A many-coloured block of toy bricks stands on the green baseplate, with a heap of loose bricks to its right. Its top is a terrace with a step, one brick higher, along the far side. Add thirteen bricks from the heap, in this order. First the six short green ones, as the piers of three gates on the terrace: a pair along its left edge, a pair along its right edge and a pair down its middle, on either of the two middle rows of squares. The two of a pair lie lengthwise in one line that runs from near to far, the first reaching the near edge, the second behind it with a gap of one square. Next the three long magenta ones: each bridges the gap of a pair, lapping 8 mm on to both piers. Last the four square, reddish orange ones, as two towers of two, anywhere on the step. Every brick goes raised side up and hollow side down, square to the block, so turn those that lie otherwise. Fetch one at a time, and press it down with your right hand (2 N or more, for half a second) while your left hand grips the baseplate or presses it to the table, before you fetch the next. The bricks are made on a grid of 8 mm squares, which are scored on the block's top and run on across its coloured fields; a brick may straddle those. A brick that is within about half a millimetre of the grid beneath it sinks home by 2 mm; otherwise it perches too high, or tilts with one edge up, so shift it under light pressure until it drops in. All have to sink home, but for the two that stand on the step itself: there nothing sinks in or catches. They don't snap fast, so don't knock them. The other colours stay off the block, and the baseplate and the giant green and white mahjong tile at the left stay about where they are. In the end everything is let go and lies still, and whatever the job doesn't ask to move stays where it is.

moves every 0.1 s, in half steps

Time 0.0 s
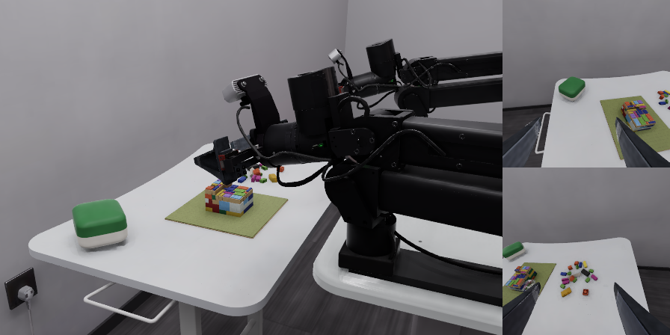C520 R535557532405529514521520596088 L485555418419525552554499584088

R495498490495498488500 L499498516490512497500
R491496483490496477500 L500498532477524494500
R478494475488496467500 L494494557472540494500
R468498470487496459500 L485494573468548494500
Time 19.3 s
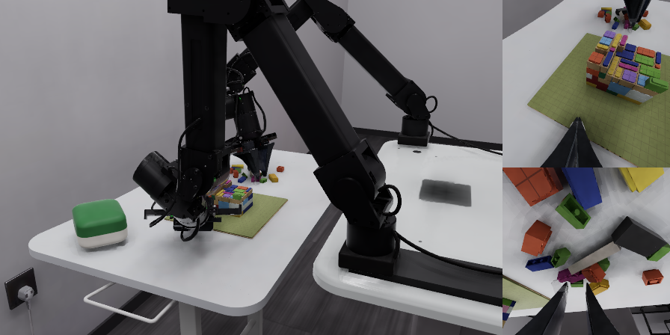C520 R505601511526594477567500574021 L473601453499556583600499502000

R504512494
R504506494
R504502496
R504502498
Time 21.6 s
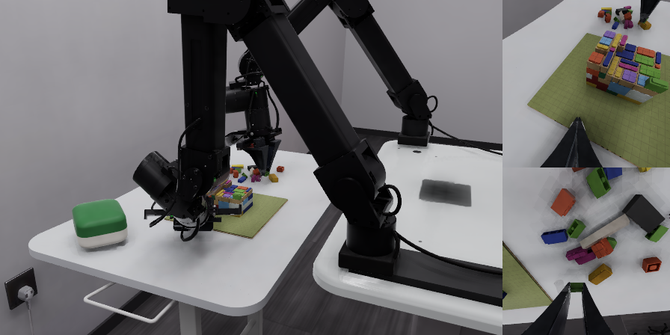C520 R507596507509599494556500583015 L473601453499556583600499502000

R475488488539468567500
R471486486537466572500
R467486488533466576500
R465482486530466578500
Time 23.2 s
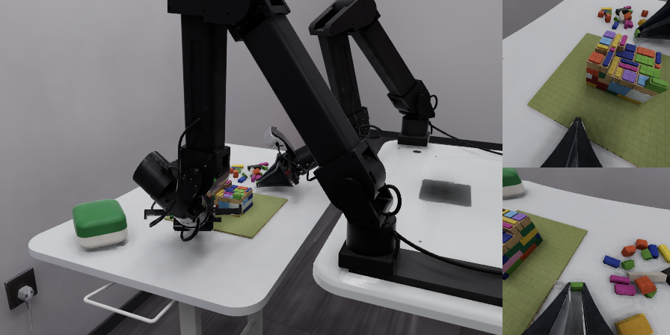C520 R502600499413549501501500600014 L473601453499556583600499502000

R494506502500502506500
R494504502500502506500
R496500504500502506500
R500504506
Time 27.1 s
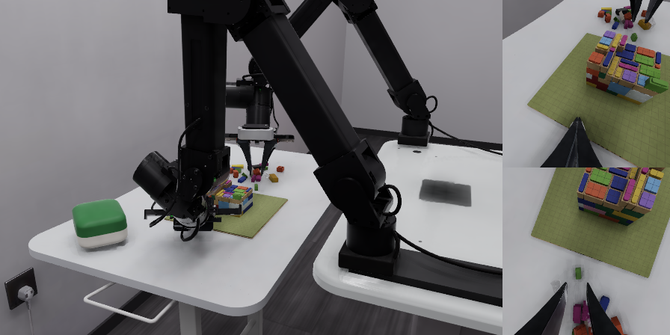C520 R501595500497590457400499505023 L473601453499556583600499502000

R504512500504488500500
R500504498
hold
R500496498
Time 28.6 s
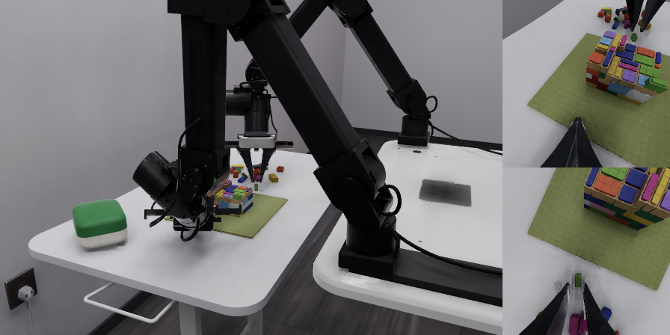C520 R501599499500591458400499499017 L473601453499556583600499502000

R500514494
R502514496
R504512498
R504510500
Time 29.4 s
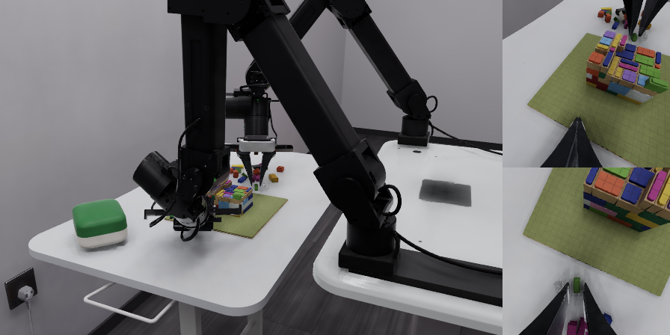C520 R501600498499591458400499499017 L473601453499556583600499502000

R502504500
hold
hold
hold
R500500500500500500488
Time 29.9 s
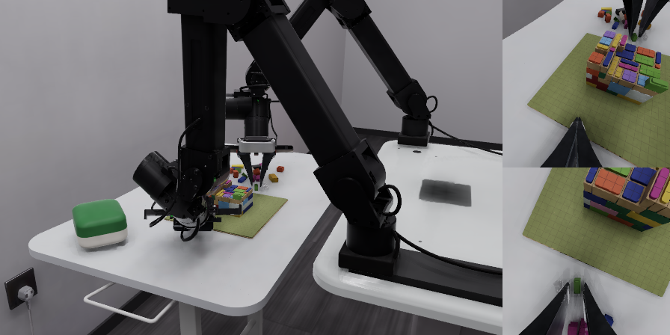C520 R501601498500591458400499499014 L473601453499556583600499502000

R500500500500500500488
hold
hold
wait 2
R500496500500500500506
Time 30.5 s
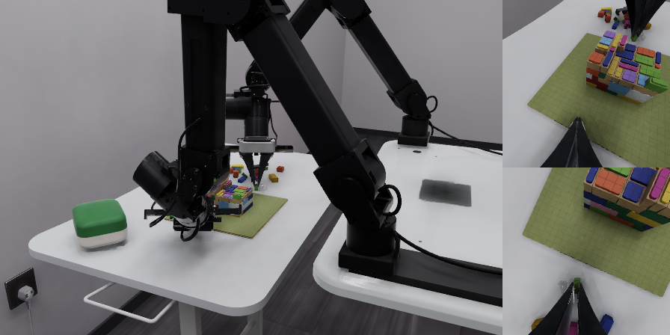C520 R501601498500591458400499499006 L473601453499556583600499502000

R500492500
R500484498500506500500
R498476494500510500500
R489462481498532500500
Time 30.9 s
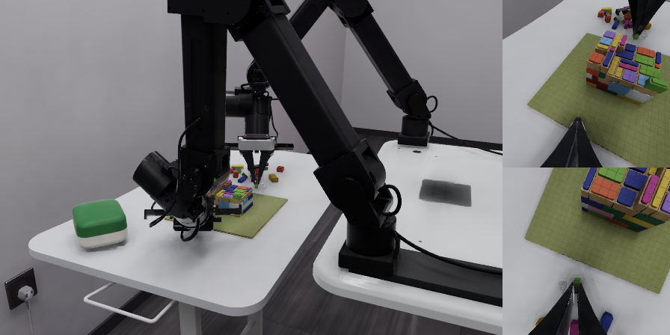C520 R501599497498591458400500505006 L473601453499556583600499502000

R484454467498550500500
R475444452498576502500
R466438442498596502500
R462438439496608502500
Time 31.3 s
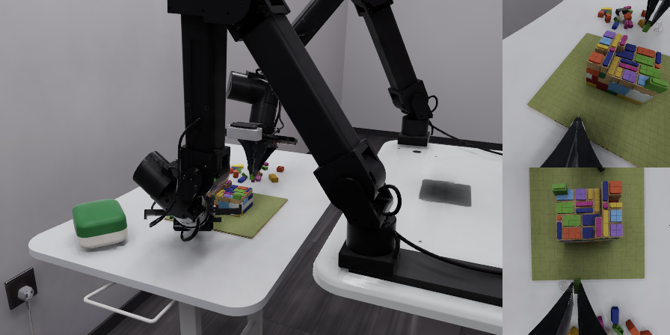C520 R498589487480591465413500549006 L473601453499556583600499502000

R460442439494612502500
R462456441494614502500
R462466443494616502500
R460478443494616504500
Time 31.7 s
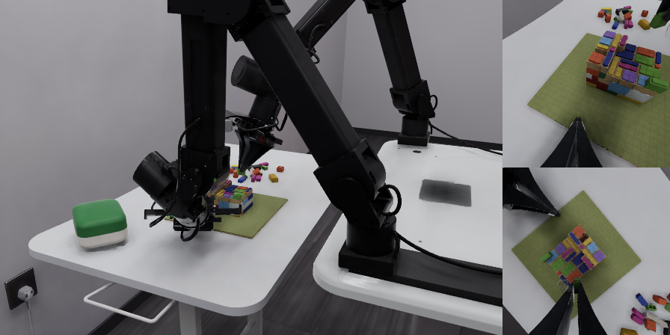C520 R492582474461591485463499593006 L473601453499556583600499502000

R464494446494616502500
R471508456496606500500
R475512464498596500500
R482516479500570502500
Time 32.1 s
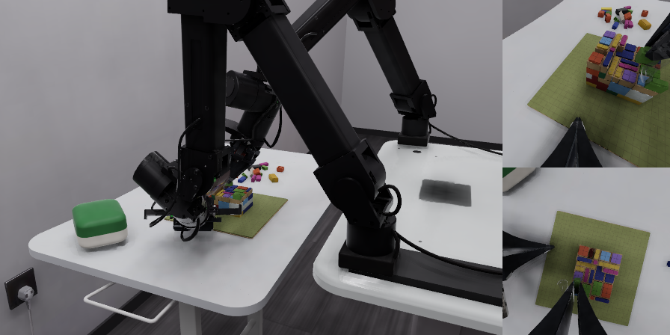C520 R487585464460591509523500597006 L473601453499556583600499502000

R489518491500548502500
R492512503502526504500
R492506507502512504500
R492500505502504504500
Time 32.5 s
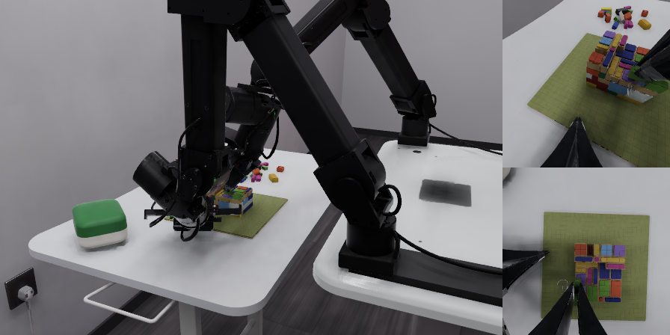C520 R487589463462591516537499593006 L473601453499556583600499502000

R490500503
R490496503
R490494503
R490492503500502506500
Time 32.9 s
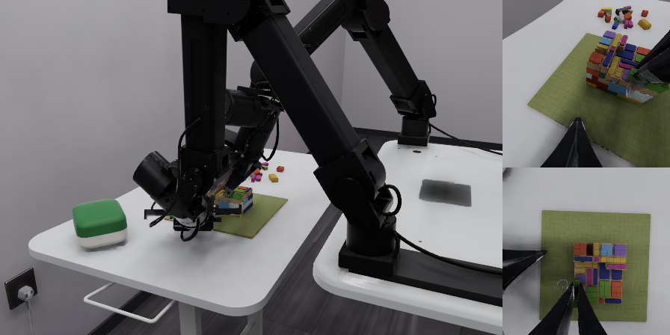C520 R487589463463591516538499593006 L473601453499556583600499502000

R490492503500502506500
R490492503
R490490503
R492490503
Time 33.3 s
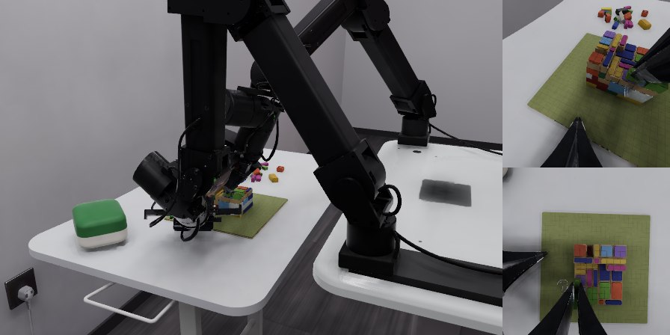C520 R487589463462591517538499593006 L473601453499556583600499502000

R494492500
R496494500
R496496500
R498496500
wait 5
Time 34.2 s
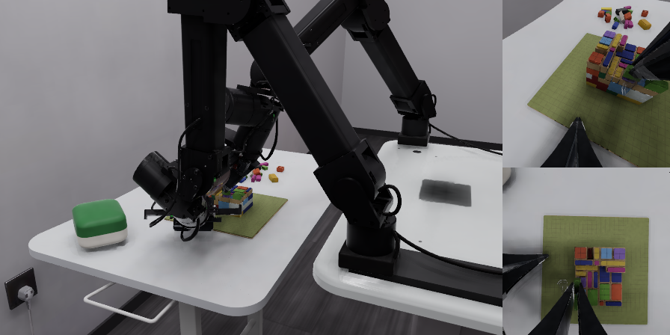C520 R486589463461590517538500592006 L473601453499556583600499502000

R500502500 L498506500
R502504500 L498512498
R502508500 L500516496498498498500
R502510500 L502518494494496498500
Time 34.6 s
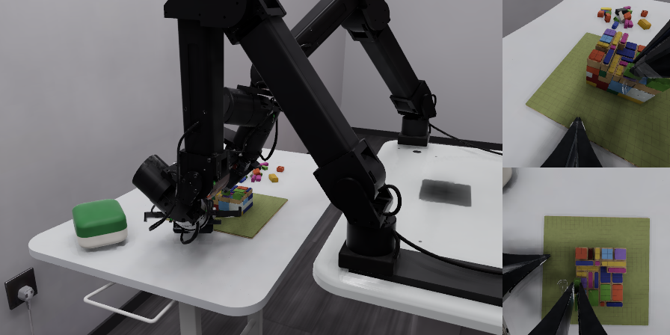C520 R486589463460590516538500592006 L473601453499555583600499502000

R502510502 L503524490490496497500
R502510502 L503528484486494495500
R506516504502500496500 L505528484488494495500
R510522503501500492500 L505526484488494495500
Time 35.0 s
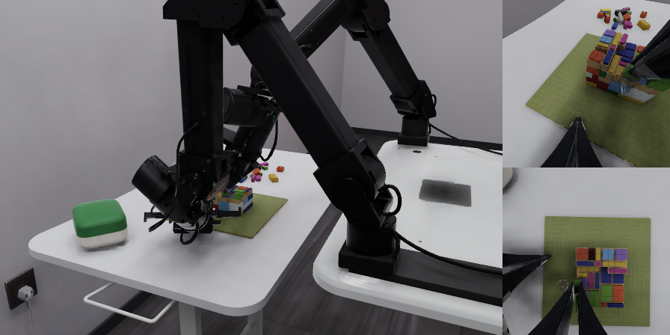C520 R486589463460590516538500592006 L473601453499555584600499502000

R516530505501498490500 L505526486488494495500
R523534506503498486500 L505526486486494495500
R520528505501498488500 L505526484486494495500
R518526505501498490500 L505526484486494495500
R518526503501498490500 L503524486488494495500
R518526503501498490500 L503524486488494495500
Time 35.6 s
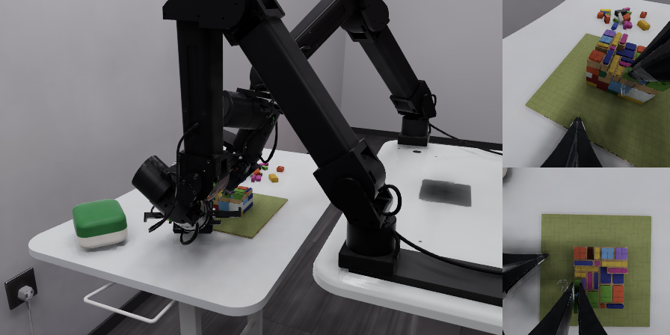C520 R486590463461591517539500592006 L473601453500555584600498501000

R518526505501498490500 L501516490490496499500
R518526503501498490500 L498508494494496500500
R510514501500498494500 L498500496496496500500
R502504500500500498500 L498494498
R500500498 L498492498
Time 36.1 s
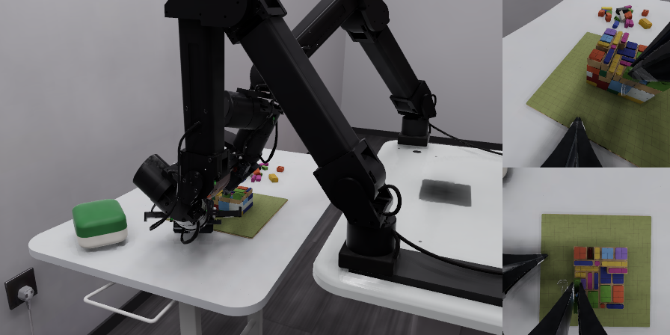C520 R486590463461591517539500592006 L473601453498556583600499503000

R498496498500500502500 L496492498
R498498500 L498492500
L498492502
L496492502
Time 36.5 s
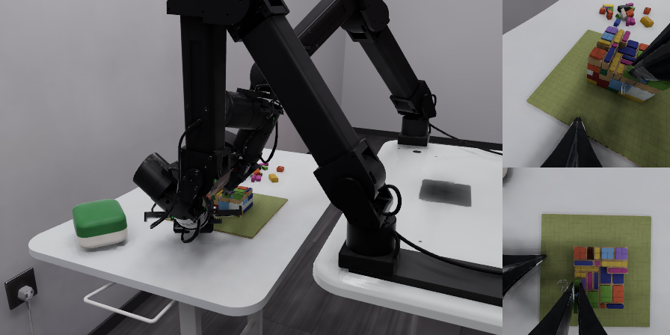C520 R486590463461590517539500592006 L473601452498557582600498503000

L496492502
L496492502
L496492504
L498494504
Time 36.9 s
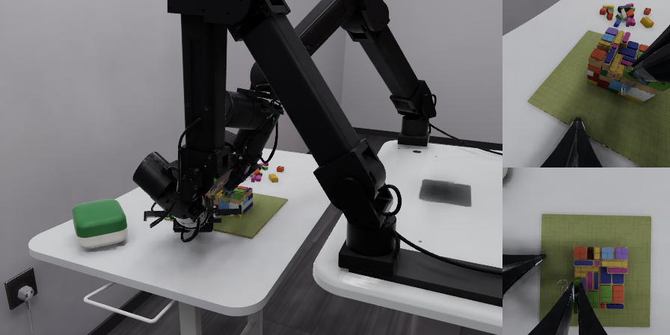C520 R486590463461590517539500592006 L473601452498557582600499504000

L498496502
L498496502
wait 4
R498498498500500500514
R498498500500500500514
R500494500500500500509
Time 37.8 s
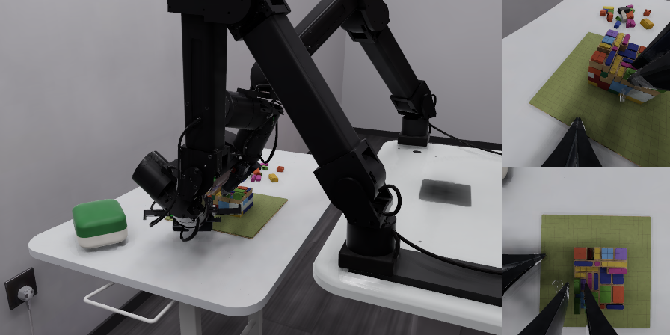C520 R486590463461590517539500592019 L473601453498557582600499503000

R500488498
R500482498
R500476498
R500472506498508498500
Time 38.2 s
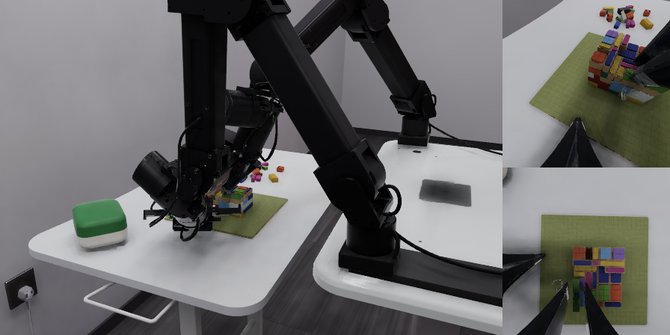C520 R486589464462591518539499592019 L473601453498557582600499503000

R501470512498516498500
R506476530496542496500
R509480547493562492500
R513490569491586491500
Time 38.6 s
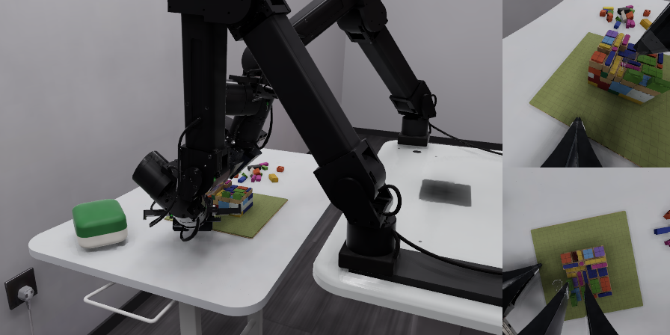C520 R487584469469592524563501578019 L473601453498557582600499503000

R520500583489600489500
R524508585487608489500
R524510581485608491500
R524516579483608493500
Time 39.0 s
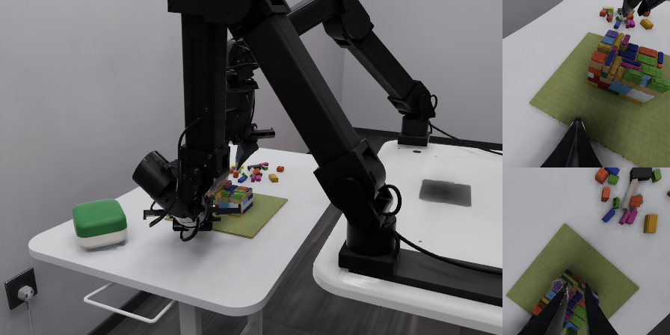C520 R489586485492595529598501522019 L473601453498557582600499503000

R523520577484608495500
R521524575482608499500
R523528575484608499500
R519524573484608505500
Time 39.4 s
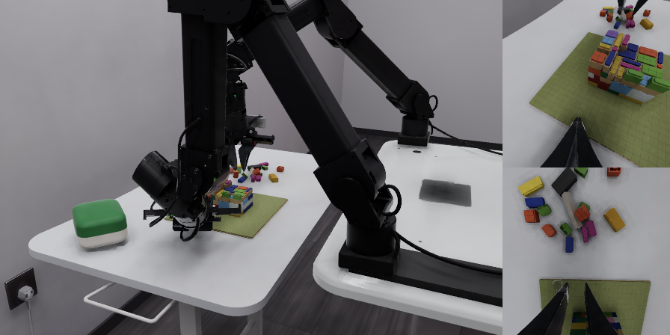C520 R493592501510598519589500454019 L473601453498557582600499503000

R513518571485606509500
R511516565487600511500
R510516559489594511500
R507510542493572511500
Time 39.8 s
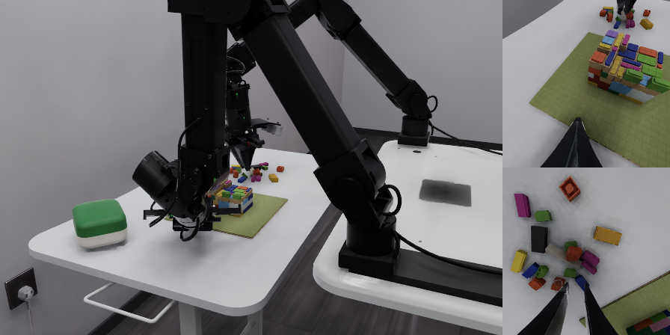C520 R495596514512599506546500411019 L473601453498557582600499503000

R504504528495552508500
R501498508496528504500
R500494498496512502500
R502494494
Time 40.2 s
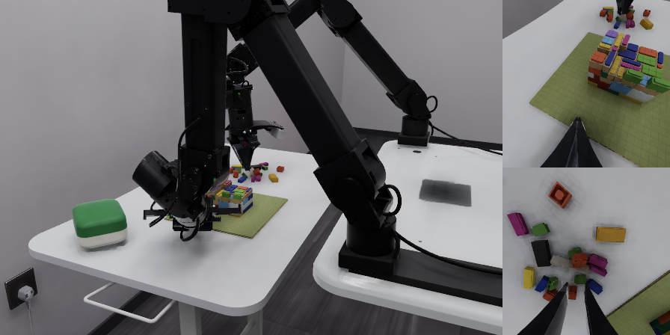C520 R495597517509600504531501405019 L473601453498557582600499503000

R504494496
R504494496
R504492496
R504494498
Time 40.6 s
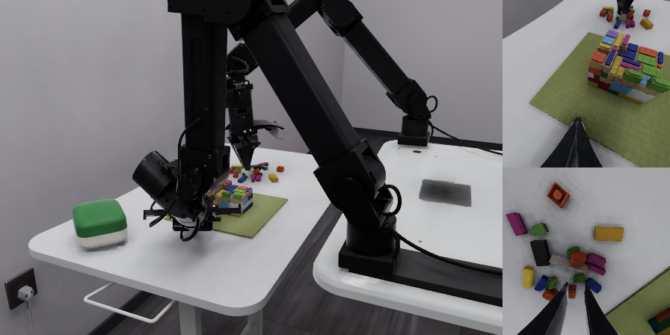C520 R495597517509600503530500405019 L473601453498557582600499503000

R504496498
hold
hold
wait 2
R502506500500496502505
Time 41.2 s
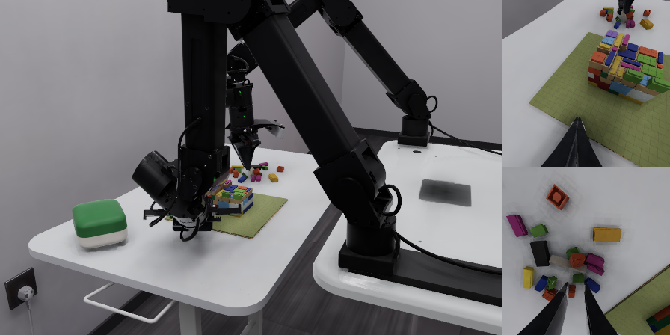C520 R496596517509600502530499405020 L473601453498557582600499503000

R504512502498494506505
R500518502498494506500
R494520502498496506500
R496520502
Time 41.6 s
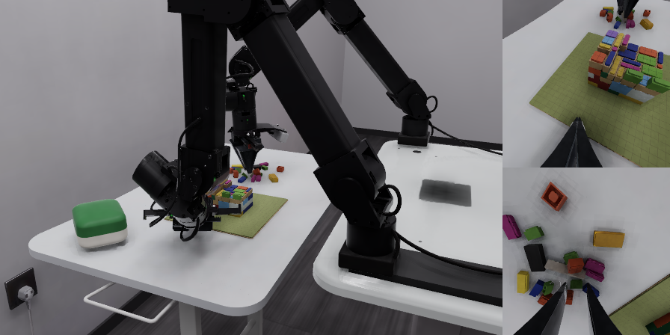C520 R496599516506600502532500405024 L473601453498557582600499503000

R498520502
R496514500
R496512500
R496508500
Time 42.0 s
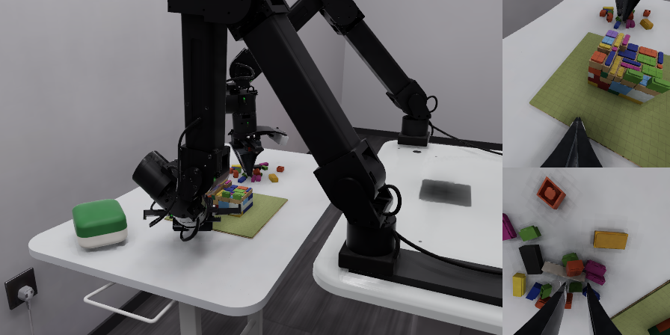C520 R496600516506600502532500405024 L473601453498557582600499503000

R494506500
R496506502
R498508502
R500508502
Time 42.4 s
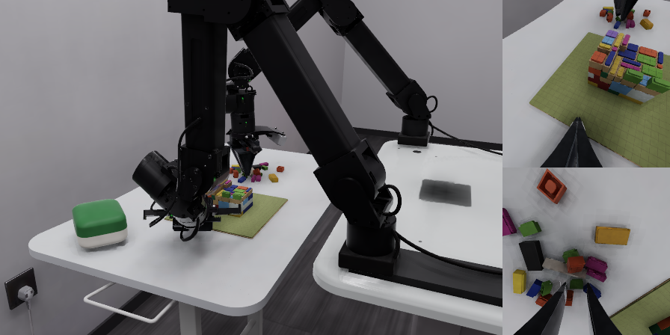C520 R495600516505600502532500405024 L473601453498557582600499503000

R502508502
R502508502
R502508502
R500506502
hold
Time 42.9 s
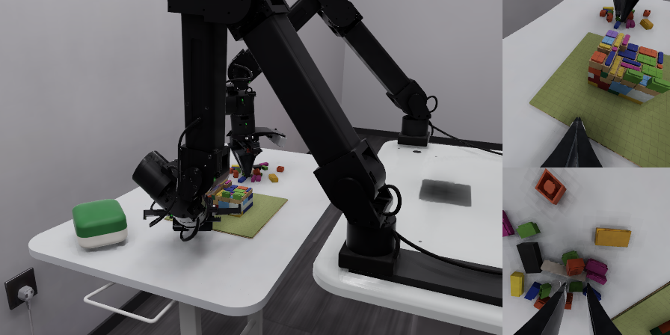C520 R495601516506600502533500406024 L473601453498557582600499503000

hold
hold
hold
R500500500500500500486
R500500500500500500486
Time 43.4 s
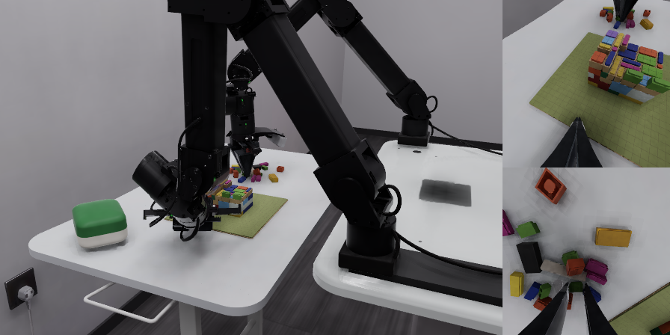C520 R495601516506600502533500406016 L473601453498557582600499503000

R500500500500500500492
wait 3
R500492500500500500506
R500486500
R504478498502496498500
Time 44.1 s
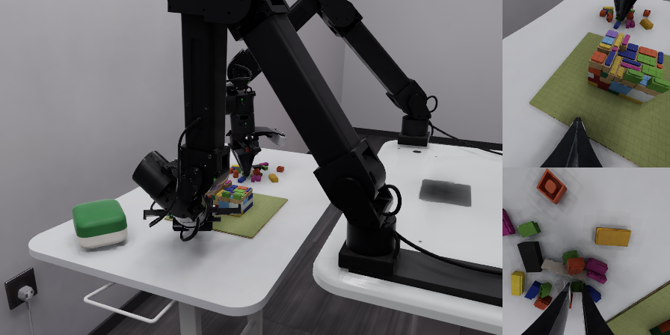C520 R495600516507600502533499406014 L473601453498557582600499503000

R504472496502490496500
R509472489507468489500
R517478481511450483500
R528488472520426475500
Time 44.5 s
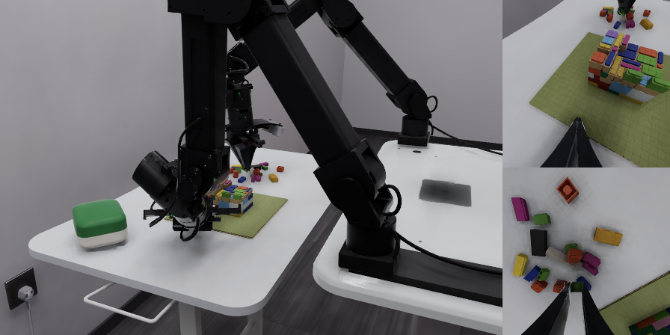C520 R496596513512599508553500415014 L473601453498557582600499503000

R538496469526412470500
R538498469534404472500
R534498470536402475500
R532498474541402483500
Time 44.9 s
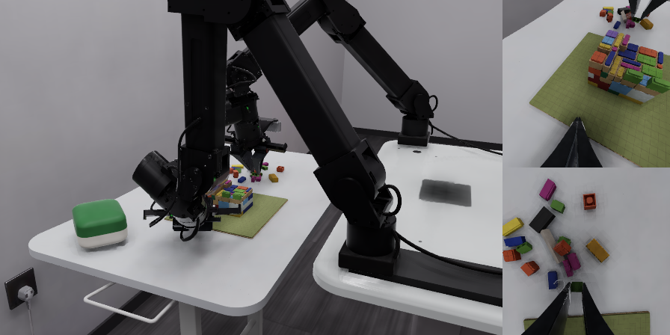C520 R503596506515593535592500461014 L473601453498557582600499503000

R532500474543402489500
R524496472542402499500
R514492469541402507500
R510492469541404513500
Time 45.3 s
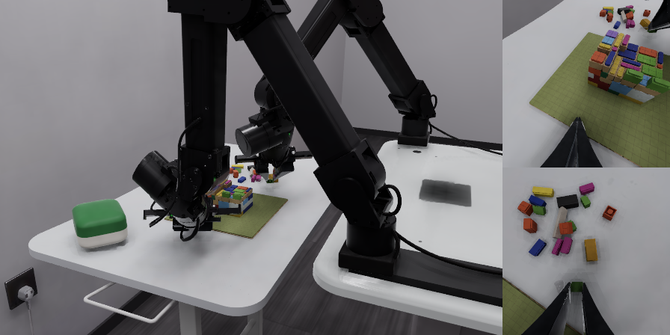C520 R510598500487581558597499523014 L473601453498557582600499503000

R510494467539406519500
R504494472532422522500
R496494474523438520500
R489496485513462517500
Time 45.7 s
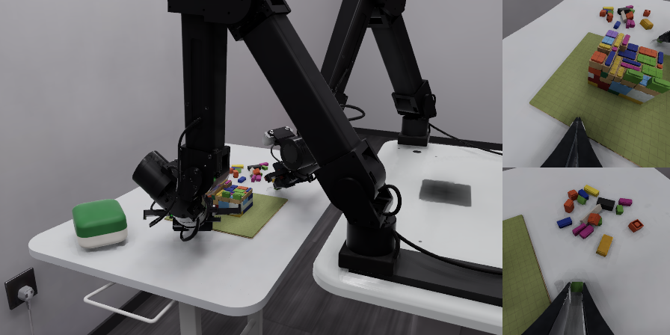C520 R514600495454569556576498565014 L473601453498557582600499503000

R489500493509480513500
R490502497505492510500
R494504500504498506500
R496504504
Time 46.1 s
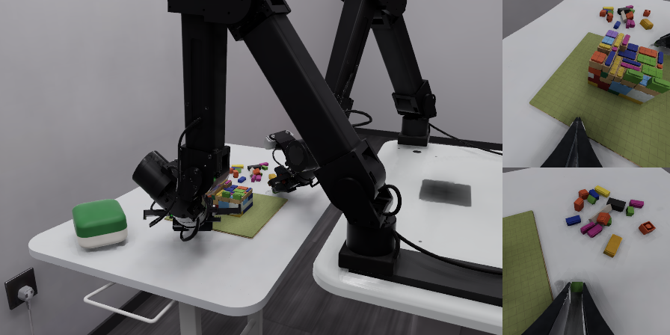C520 R513601494448566554572499570014 L473601453498557582600499503000

R496500504
hold
hold
hold
hold
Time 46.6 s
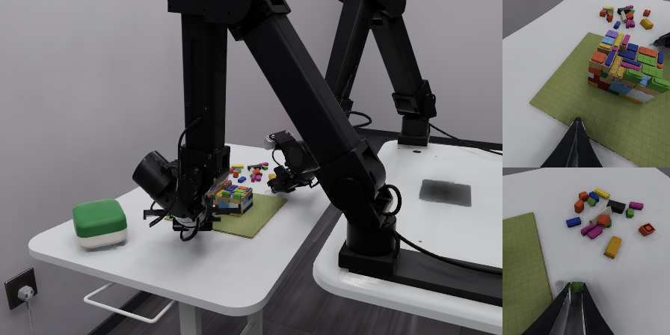C520 R512601495448565555572499570014 L473601453498557582600499503000

R500500502500500502514
R500500502500500502511
R500500500500500502506
hold
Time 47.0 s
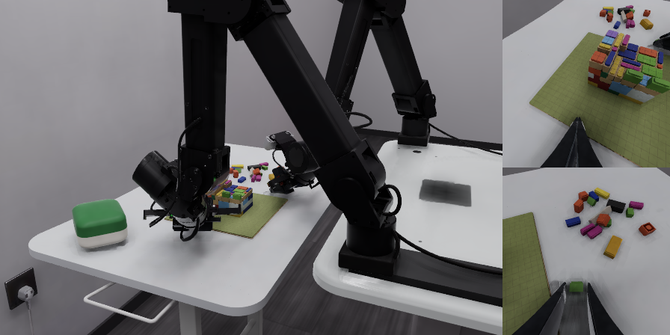C520 R512601495447565555572500570025 L473601453498557582600499503000

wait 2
R500494500
R502488500
R502482500500500498500
R500476498498500498500
R500480498485500487500
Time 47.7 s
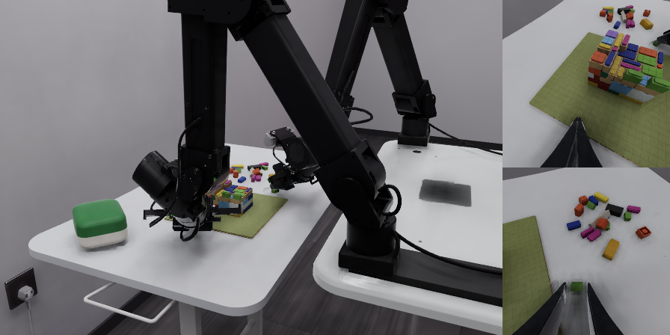C520 R513598494448566554572500570025 L473601453498557582600499503000

R500484498472500476500
R498490502457498459500
R498496500448496448500
R498498498444494446500
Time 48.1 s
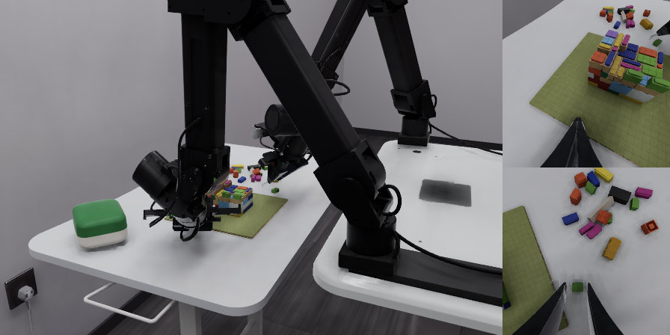C520 R511597496468589534573500568025 L473601453498557582600499503000

R502498496446494446500
R508498493457494457500
R509500491468494468500
R511504491483494481500
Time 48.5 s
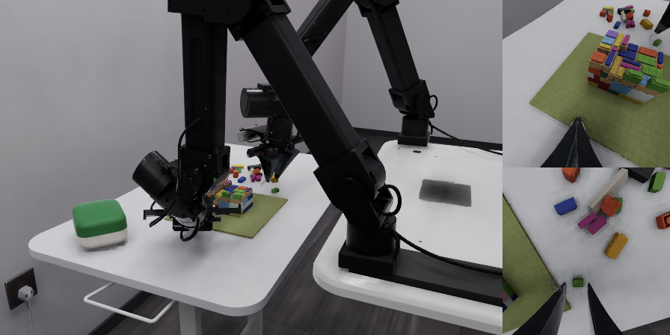C520 R511596496490599511572499569025 L473601453498557582600499503000

R507500491491496493500
R503498492494498498500
R501498492
R501498492
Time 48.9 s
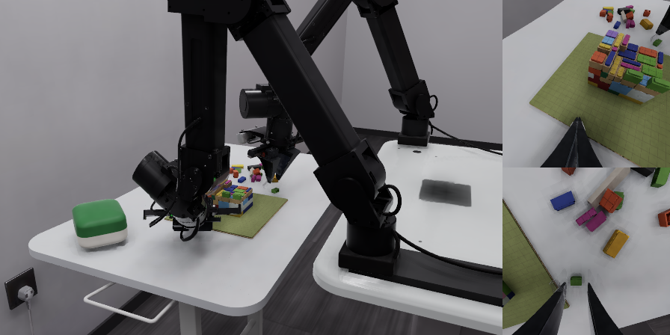C520 R512597496492599509572499570025 L473601453498557582600499503000

R500498494
R500498496
hold
hold
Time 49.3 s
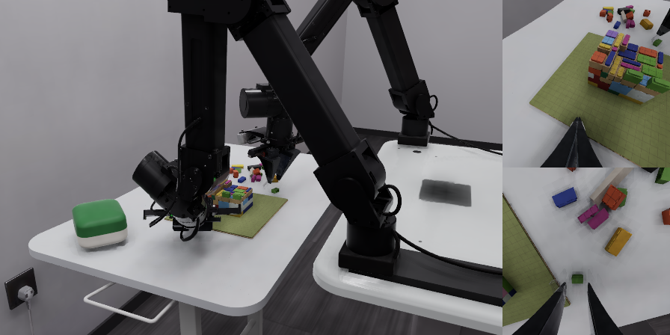C520 R512596495492599508572500570025 L473601453498557582600499503000

hold
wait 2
R498504500487500485500
R500508498472498472500
R504516500461498459500
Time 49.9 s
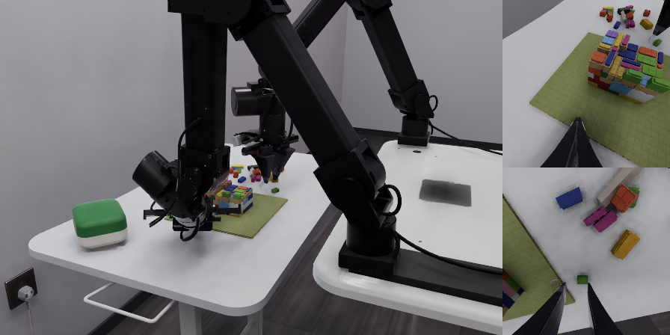C520 R510597495502600496572502569025 L473601453498557582600499503000

R512520497454496451500
R516516495459496457500
R518512495465496464500
R516508493480496479500
